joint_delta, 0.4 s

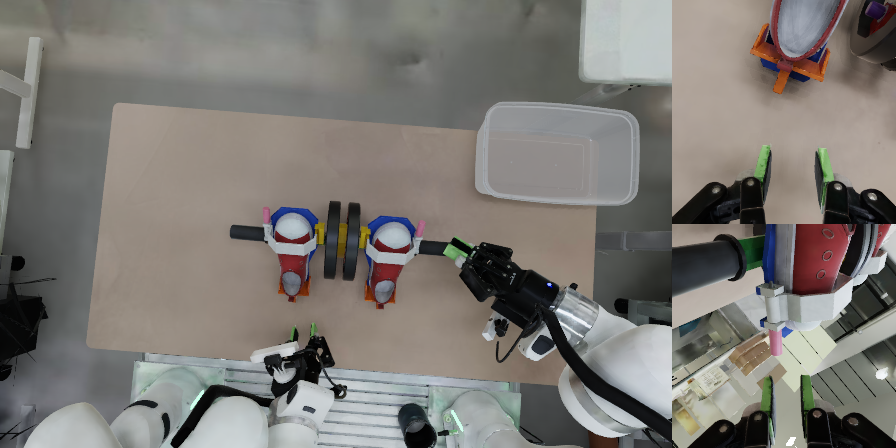R joints 48 -36 -35 -157 93 152 92, 452 -204 209, 49 81 -32, -56 57 60, 21. L joints -51 -23 -16 -157 44 139 -118, 245 63 76, 56 0 -83, 28 -94 19, 35. Camera 448 11 819, 5 0 -100, 8 -100 0

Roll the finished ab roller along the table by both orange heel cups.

R500500500500500500500499 L413500564470687430448499
